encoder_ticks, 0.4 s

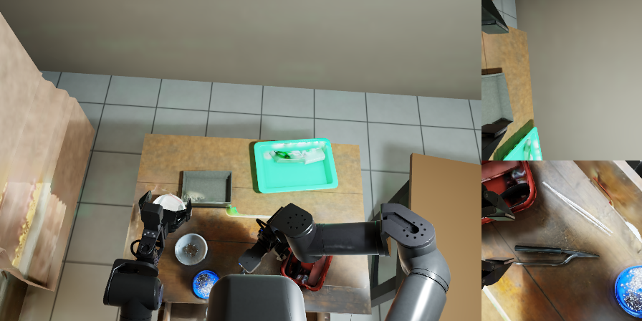R joints -79 -31 115 -112 3 35 61, 354 -69 64, -2 -2 -100, 66 75 -3, 52. L joints 23 9 4 -135 8 39 -6, 462 233 197, 95 -13 -29, -14 -99 0, 107. Camera 26 25 1342, 43 1 -90, 6 -100 1
1153,1699,3361,772,2082,2444,2741,52,2308,2148,2095,516,2142,2494,1984,107

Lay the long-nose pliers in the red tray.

1210,1740,3330,822,2101,2470,2732,52,2308,2148,2095,516,2142,2494,1984,107
